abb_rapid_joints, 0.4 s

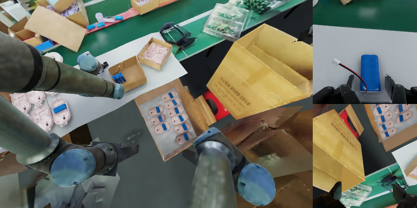R joints 44 -127 110 -95 -70 -40, 374 -368 436, 49 0 -87, 2 100 1, 88. L joints 79 -62 133 -186 -64 -222, 555 457 13, 46 36 -81, 61 -79 0, 56. Camera 110 5 646, 32 5 -95, 7 -100 -3
T_ROB_R: MoveAbsJ [43.8,-127.2,110.4,-95.3,-69.9,-39.9], vmax, fine, tool0;
T_ROB_R: g_MoveTo 87.6;
T_ROB_L: MoveAbsJ [79.2,-62.4,133.0,-186.3,-63.9,-221.9], vmax, fine, tool0;
T_ROB_L: g_MoveTo 56.4;

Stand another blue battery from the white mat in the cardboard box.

T_ROB_L: MoveAbsJ [79.2,-61.8,132.8,-186.9,-64.0,-221.8], vmax, fine, tool0;
T_ROB_L: g_MoveTo 56.1;
